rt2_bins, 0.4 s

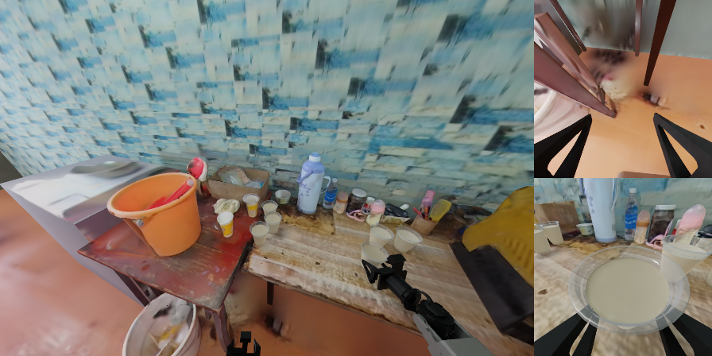R 519 -372 63, 96 13 -26, 13 -99 0, 69. L 376 162 -301, 79 10 -61, 1 -99 -14, 90. Base. Camera 148 60 657, 88 0 -48, 0 -100 0

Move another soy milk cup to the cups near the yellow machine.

0 123 84 130 128 127 98 70 128 128 128 128 128 128 1 128 128 128
